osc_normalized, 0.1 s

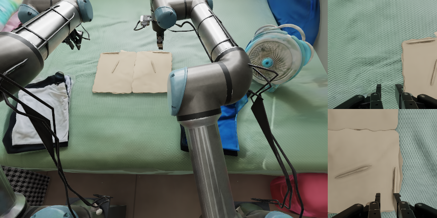R 820 42 92, 2 -1 -100, 100 -2 2, 25. L 738 454 160, 3 3 -100, -3 -100 -3, 27. Camera 79 0 814, 45 2 -89, 2 -100 -1

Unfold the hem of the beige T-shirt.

[0.013, 0.001, -0.042, 0.000, 0.000, 0.000, 0.51, 0.001, 0.015, -0.002, -0.005, 0.001, -0.023, 0.41]
